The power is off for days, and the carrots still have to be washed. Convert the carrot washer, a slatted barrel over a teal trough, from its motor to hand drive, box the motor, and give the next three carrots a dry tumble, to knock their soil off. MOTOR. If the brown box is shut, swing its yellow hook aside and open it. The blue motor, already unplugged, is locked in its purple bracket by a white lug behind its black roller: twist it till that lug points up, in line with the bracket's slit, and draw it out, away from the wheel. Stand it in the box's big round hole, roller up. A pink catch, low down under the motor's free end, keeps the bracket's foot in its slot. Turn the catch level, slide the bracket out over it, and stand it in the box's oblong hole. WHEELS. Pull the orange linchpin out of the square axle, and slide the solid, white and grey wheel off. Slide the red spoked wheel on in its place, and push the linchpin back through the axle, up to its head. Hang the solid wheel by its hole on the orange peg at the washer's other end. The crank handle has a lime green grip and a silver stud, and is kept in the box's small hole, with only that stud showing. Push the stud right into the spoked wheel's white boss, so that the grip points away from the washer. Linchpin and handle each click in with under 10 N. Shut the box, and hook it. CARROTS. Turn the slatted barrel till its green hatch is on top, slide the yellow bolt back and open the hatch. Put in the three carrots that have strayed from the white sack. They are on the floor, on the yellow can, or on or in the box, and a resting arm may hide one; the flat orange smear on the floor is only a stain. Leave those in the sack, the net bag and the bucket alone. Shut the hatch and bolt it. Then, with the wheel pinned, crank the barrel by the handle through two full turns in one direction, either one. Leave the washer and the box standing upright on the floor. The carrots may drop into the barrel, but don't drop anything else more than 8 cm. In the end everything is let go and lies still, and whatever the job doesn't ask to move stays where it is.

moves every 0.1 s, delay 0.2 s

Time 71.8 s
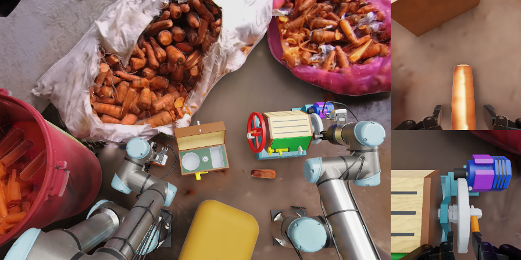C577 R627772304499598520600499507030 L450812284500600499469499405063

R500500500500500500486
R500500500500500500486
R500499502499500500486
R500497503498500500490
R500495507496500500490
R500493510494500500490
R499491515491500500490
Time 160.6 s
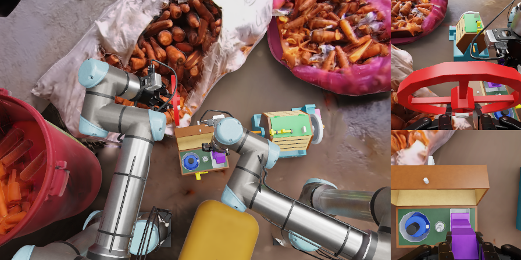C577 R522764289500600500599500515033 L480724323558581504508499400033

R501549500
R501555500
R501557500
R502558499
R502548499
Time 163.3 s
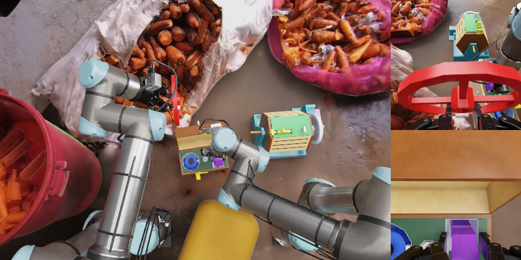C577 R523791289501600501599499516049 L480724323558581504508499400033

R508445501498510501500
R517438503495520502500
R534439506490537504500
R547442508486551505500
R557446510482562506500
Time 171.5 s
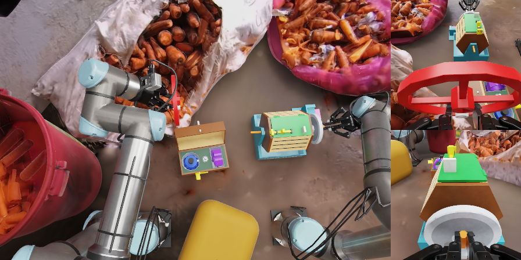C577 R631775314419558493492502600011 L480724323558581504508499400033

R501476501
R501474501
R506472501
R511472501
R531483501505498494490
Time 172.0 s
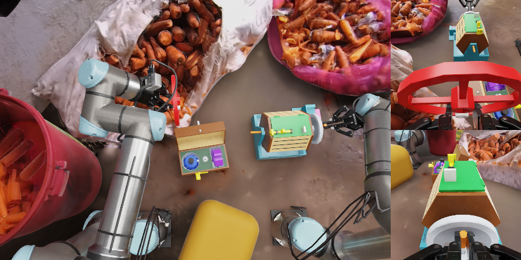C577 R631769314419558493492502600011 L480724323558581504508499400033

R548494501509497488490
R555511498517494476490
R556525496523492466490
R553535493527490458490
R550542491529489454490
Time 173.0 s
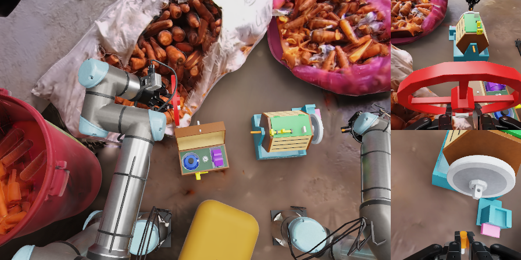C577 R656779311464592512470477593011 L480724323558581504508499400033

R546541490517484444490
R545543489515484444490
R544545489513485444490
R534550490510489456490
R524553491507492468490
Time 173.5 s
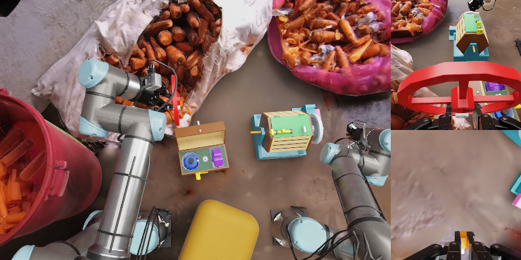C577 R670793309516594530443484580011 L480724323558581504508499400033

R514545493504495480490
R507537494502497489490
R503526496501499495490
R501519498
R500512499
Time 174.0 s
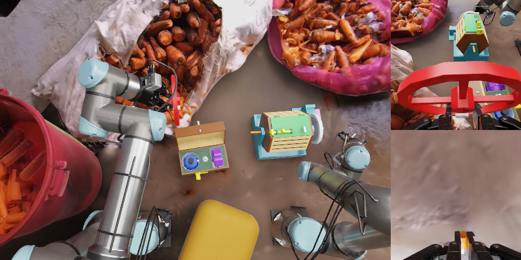C577 R677807307542582539433499574011 L480724323558581504508499400033

R500507499
R500504499
R500502499
hold
hold
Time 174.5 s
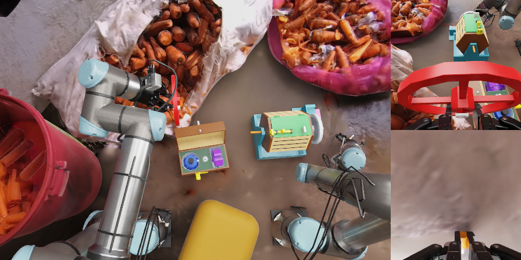C577 R678810307543581539433500574011 L480724323558581504508499400033

hold
R500501500500500500518
R500501500500500500518
R500500500500500500518
R500500500500500500518
R496492497500500500509
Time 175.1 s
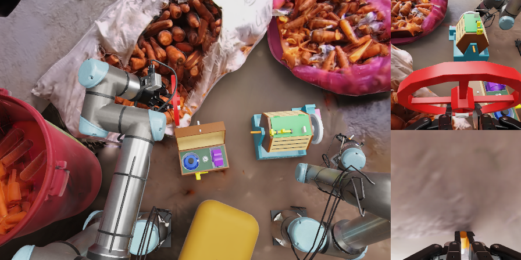C577 R677811307543581539433500574016 L480724323558581504508499400033

R492485493
R485472488
R479462483
R472448485502514507500
R467437489504528513500
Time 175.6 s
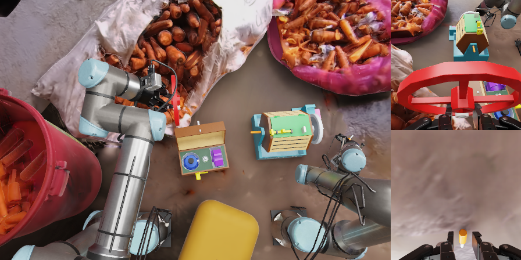C577 R676808305543581539433500574029 L480724323558581504508499400033

R464430495507544520500
R462424501509556525500
R461421504510563529500
R460420506511567530500
R458421508511570531500
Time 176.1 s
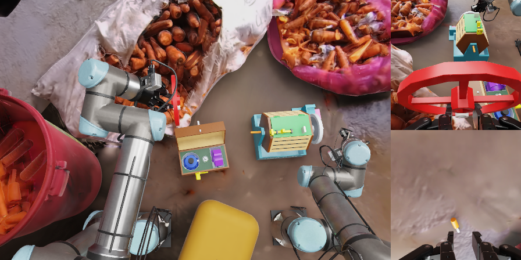C577 R666790303541586529461487591029 L480724323558581504508499400033

R456422509510571531500
R453428510509572530500
R450433512508573529500
R444444514506574527500
R438454517503574525500
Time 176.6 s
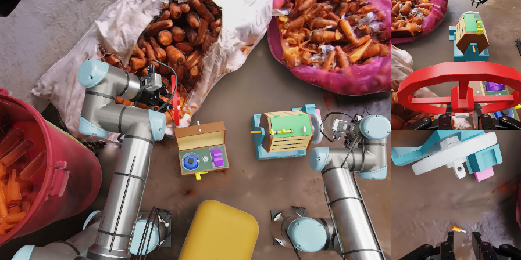C577 R654768306527595514537476590029 L480724323558581504508499400033

R436469518500570522500
R436480518497565519500
R444489516496553515500
R452494514496544512500
R467496510497529508500
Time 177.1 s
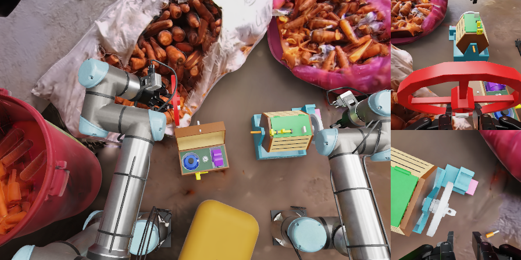C577 R634755311506600503594493533029 L480724323558581504508499400033

R479497506498518505500
R488498503499510503500
R494498502500505501500
R497499501
R498499501
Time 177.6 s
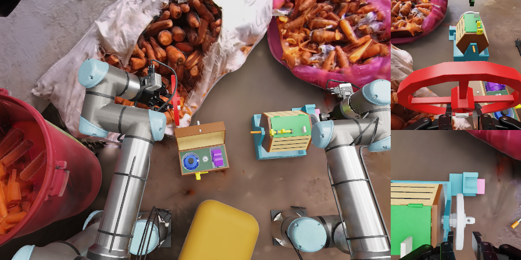C577 R626755313500600500600500509029 L480724323558581504508499400033

hold
hold
hold
hold
hold
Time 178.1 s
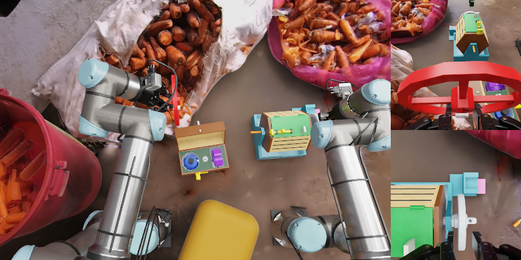C577 R626754314500600500600500507029 L480724323558581504508499400033

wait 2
R501510500
R501521500
R502537500
R502552499
R502550499
R502545498
R501534498
R501526498
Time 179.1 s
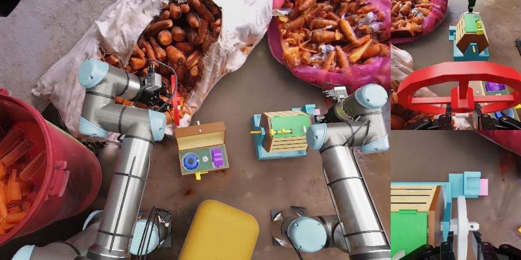C577 R626764314500600501600500508029 L480724323558581504508499400033

R500517498
R500511498
R500507499
R500504499
R500503499
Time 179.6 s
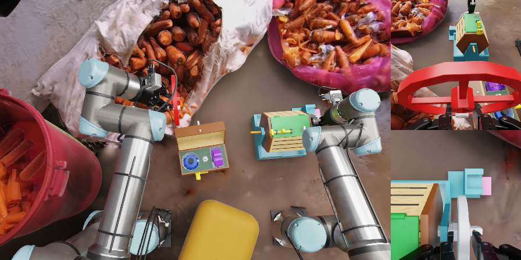C577 R626771314500600501600500508029 L480724323558581504508499400033

R500502499
hold
hold
hold
hold
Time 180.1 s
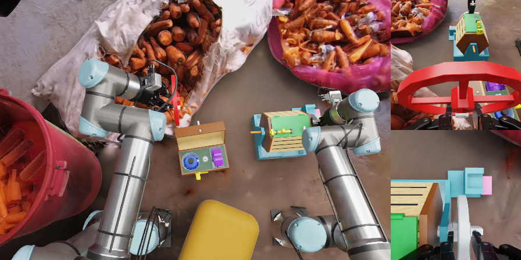C577 R626772314500600500600500508029 L480724323558581504508499400033

hold
R500500500500499500471
R500500500500499500471
R500500500500499500471
hold
R500500500500500500486
R500500500500500500485
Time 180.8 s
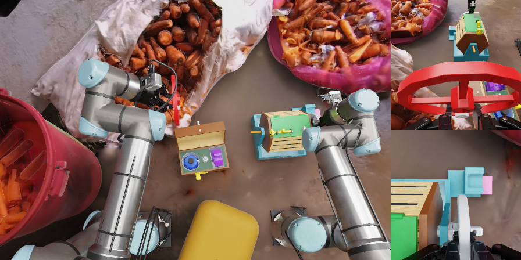C577 R626772314500600500600500508015 L480724323558581504508499400033

R504500500500500500485
R508500501
R515500501
R520500502
R524500502
R526500502
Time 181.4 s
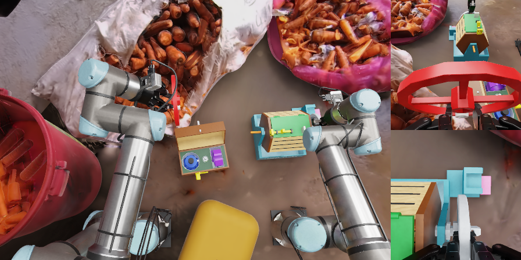C577 R628772314500600500600500508015 L480724323558581504508499400033

R528500502
R528500502
R500500500
hold
R494500500
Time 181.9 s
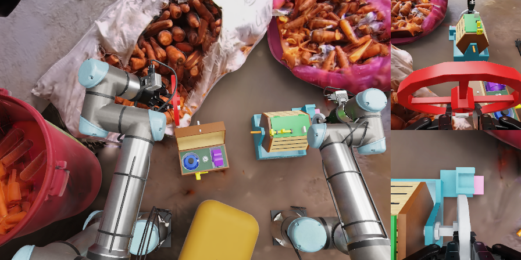C577 R633772314500600500600500508015 L480724323558581504508499400033

R494500500
R496500500
hold
hold
hold
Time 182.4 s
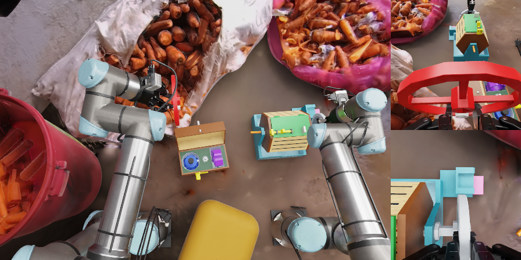C577 R632772314500600500600500508015 L480724323558581504508499400033

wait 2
R504499500
R505499500499499501490
R509499501
R511499501
R513499501
R514499501
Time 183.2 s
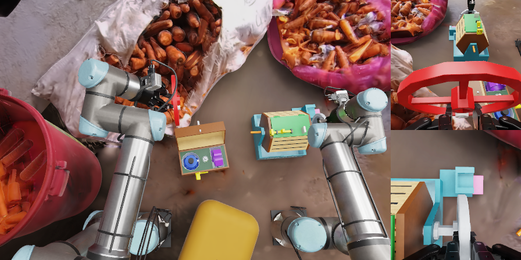C577 R633772314500600500600501509015 L480724323558581504508499400033

R515499501
R515499501
R515499502
R515499502
R513499502
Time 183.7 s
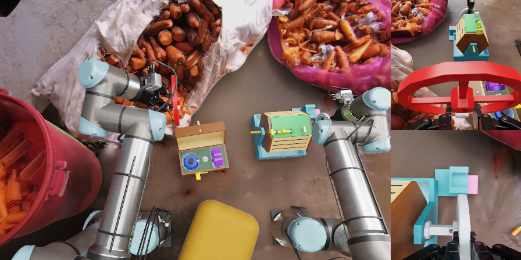C577 R637772314499600499600501509015 L480724323558581504508499400033

R512499502
R508499501
R506499501
R503499501
R502499501
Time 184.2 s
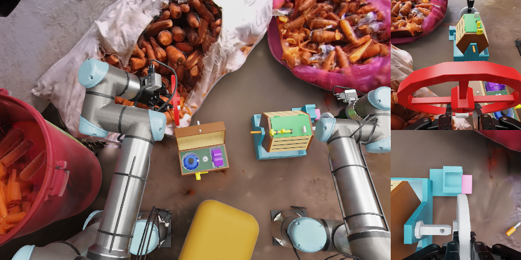C577 R640772315499600499600501509015 L480724323558581504508499400033

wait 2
R506495501
R512491501
R514473502
R514457503
R511435503
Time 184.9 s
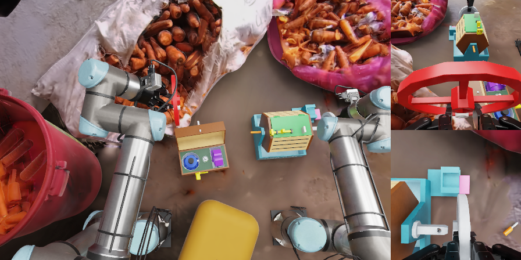C577 R642771315499600499600501509015 L480724323558581504508499400033

R508417503
R504402501500500502490
R502392500
R495386498500500503490
R488384497500500503490
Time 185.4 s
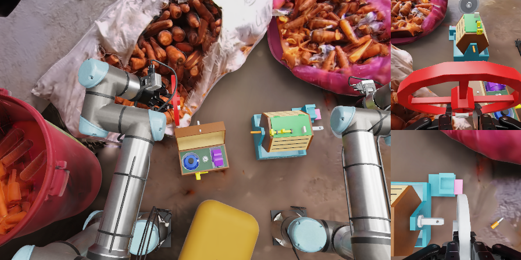C577 R645748316499600499600501509015 L480724323558581504508499400033

R467393495500500503490
R447404493500500504490
R423428492500500504490
R406449490500500504490
R393469489500500503490
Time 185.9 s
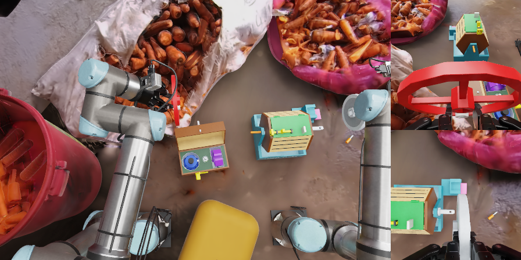C577 R639719316496600499599504509015 L480724323558581504508499400033

R387483489
R383491488500500503490
R382497488
R381500487500500503490
R381501488500500503490
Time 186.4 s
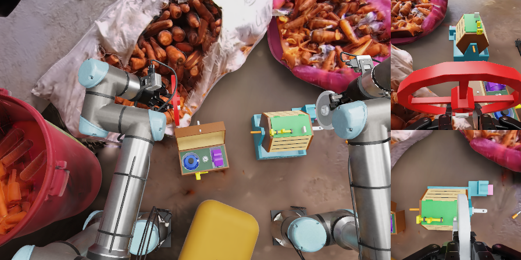C577 R608709313493600499599507509015 L480724323558581504508499400033

R382508488499500503490
R384514488499500503490
R397535489499500503490
R410555490499500503490
R436576492499500503490
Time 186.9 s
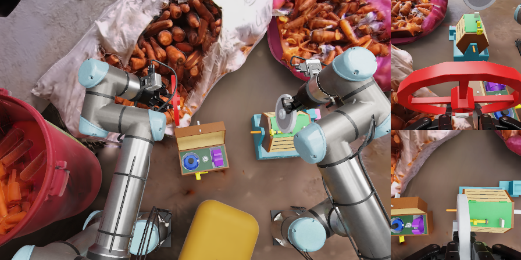C577 R572710310490599499599510509015 L480724323558581504508499400033

R458592494499500503490
R476598496
R488600497500500503490
R495594497
R498589498
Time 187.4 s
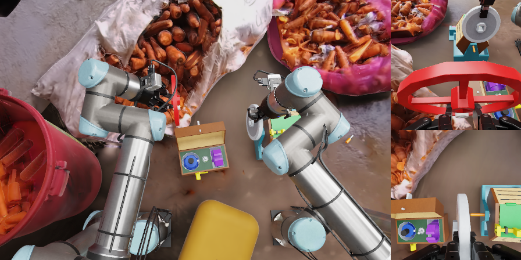C577 R554732309487599498599513509015 L480724323558581504508499400033

R500578498
R500568498
R501555498
R501544498
R501530498
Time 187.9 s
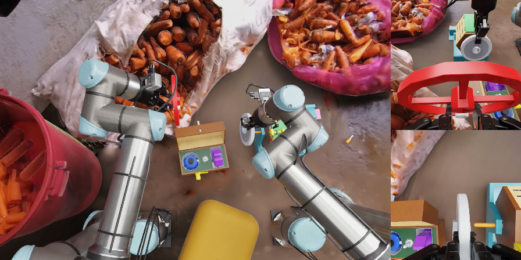C577 R553757309485599498598515509015 L480724323558581504508499400033

R500519499
R500511499
R500506499
R500503499
R500502499
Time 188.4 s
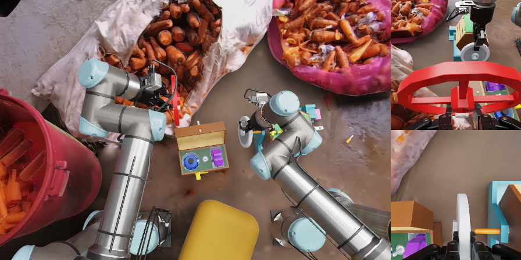C577 R553766308485599498598515509015 L480724323558581504508499400033

hold
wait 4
R504500500499501499490
R507500499
R514501500
R519501501
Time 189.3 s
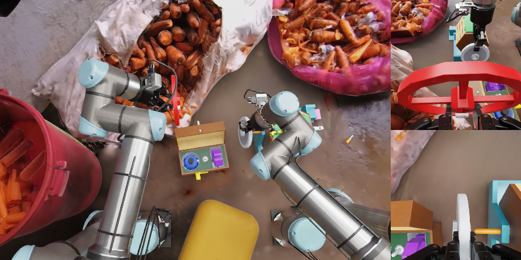C577 R553767308485599498598515509015 L480724323558581504508499400033

R523502502
R526503501
R524503501
R522503501
R517503501
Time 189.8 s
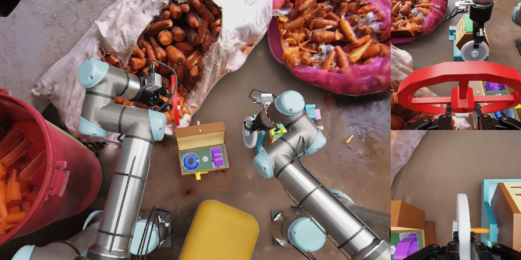C577 R559767308486599497599514508015 L480724323558581504508499400033

R513503501
R513504501
R500500500500500500490
hold
R496498499
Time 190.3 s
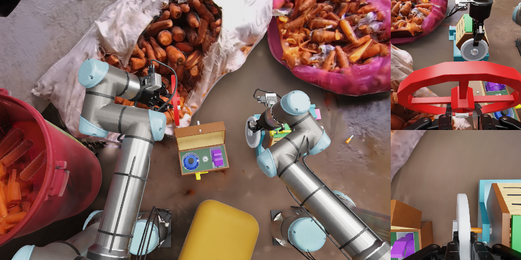C577 R561767309484599498598516509015 L480724323558581504508499400033

R491496498
R491496498
R491496499
R494496500
R496497500
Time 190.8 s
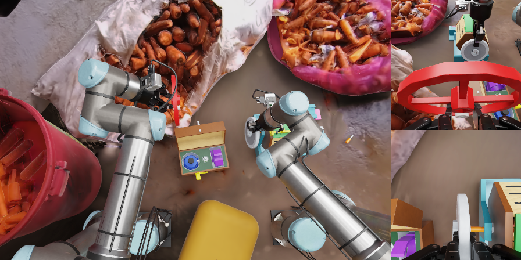C577 R560767308484599497598516508015 L480724323558581504508499400033

R498498500
R499498501
R499498501
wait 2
R500499502497500500490
R500500503495499499490
R500501505490499499490
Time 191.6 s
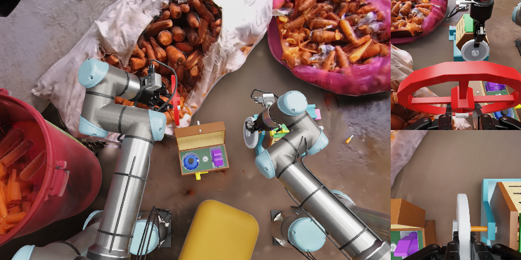C577 R559766308485599497598515509015 L480724323558581504508499400033

R501502506486498498490
R502503506485498498490
R504503507484498498490
R508504505488499498490
R510504504492499499490
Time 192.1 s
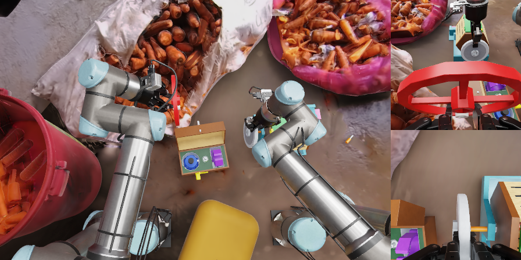C577 R558766309486598487599515508015 L480724323558581504508499400033

R511504502495500499490
R511504501
R510504500
R508504500
R506504500
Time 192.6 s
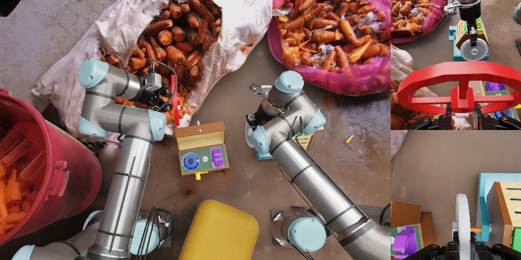C577 R561767311488597479599514508015 L480724323558581504508499400033

R504503500
R503503499
R502503499
R502503499
R501503499
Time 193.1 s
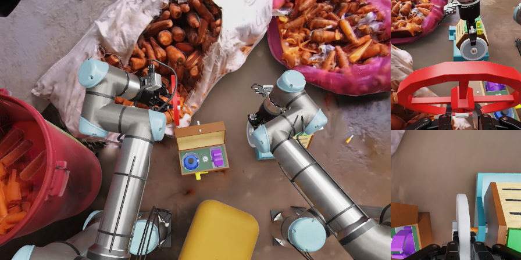C577 R562767311488597478599514508015 L480724323558581504508499400033

R501502499
hold
hold
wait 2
R499499500500500500514
R499499500500500500509
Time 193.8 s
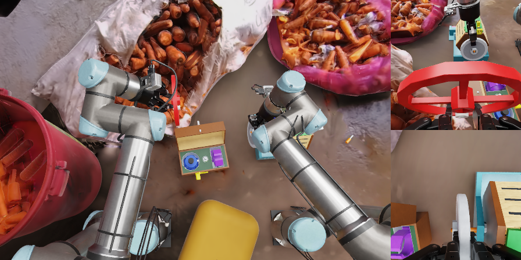C577 R563768311488597478599514508015 L480724323558581504508499400033

R499499500500500500509
R500499500500500500509
R501491502 L515499505
R502482504 L530497511
R504469508 L554495520
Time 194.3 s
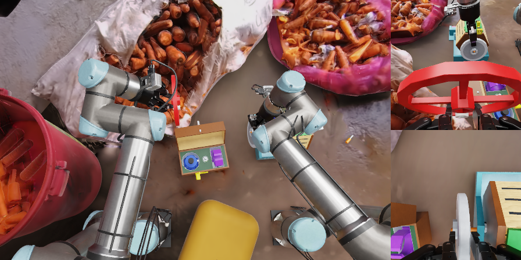C577 R563768311488597478599514508024 L480724323558581504508499400033

R506457510 L574492528
R511446512502495503500 L588491532
R516438513504491506500 L597490535
R529434512510476515500 L603491531501500500490
R541433511515463523500 L606492527
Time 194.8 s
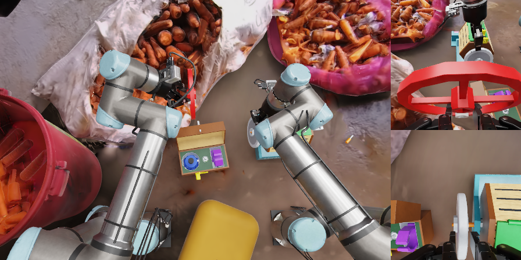C577 R564758313488597478599515509024 L496722329558581504508499400033

R551433509520452529500 L607494517
R557434508524445533500 L608496509
R560434508529442534500 L607499498
R562433507532441534500 L606501489
R564432507537440534500 L603503479
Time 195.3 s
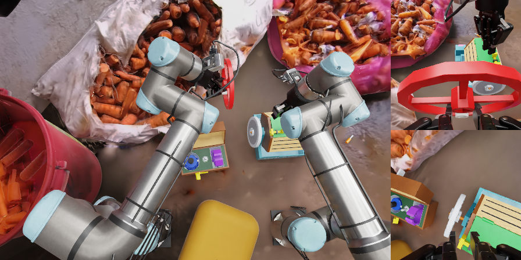C577 R576739316472595484582532547024 L527720336558582505508500400033

R566430507542440534500 L601505471
R564432507543443533500 L598506464
R562435507543446532500 L597507460
R555442507539453528500 L589507461
R548449506535460524500 L582507462
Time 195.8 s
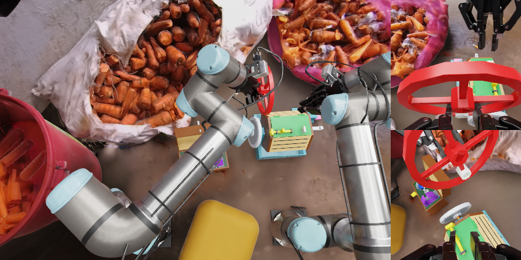C577 R592722318450586491535529589024 L558721330558582505508500400033

R536462505527471518500 L567506468
R524475503518481512500 L555505474
R514486502511490507500 L537503482
R507494501505495504500 L524502489
R504497501502498502500 L513501494
